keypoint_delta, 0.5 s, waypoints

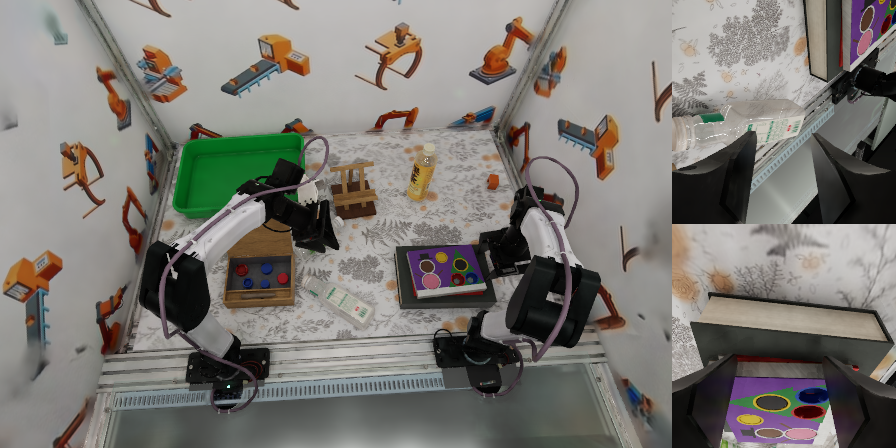R 375 877 413, 8 100 3, 13 2 -99, 70. L -38 796 430, 67 74 4, 74 -66 -15, 45. Camera 950, -2 85 52, 100 2 0

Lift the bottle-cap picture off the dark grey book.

R499500500499500506500501497 L587654495528341423599392408
